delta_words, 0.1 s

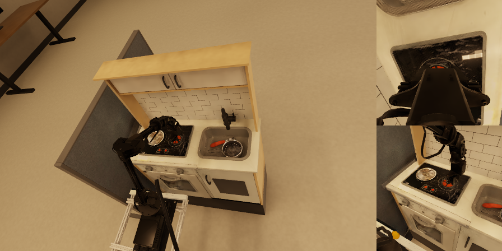R -340 863 643, 2 100 10, -41 9 -91, 33. Camera 980, -25 75 61, 95 32 0

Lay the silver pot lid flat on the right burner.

R left 32 up 2 away 8 tipnear 2 cw 1 open 1
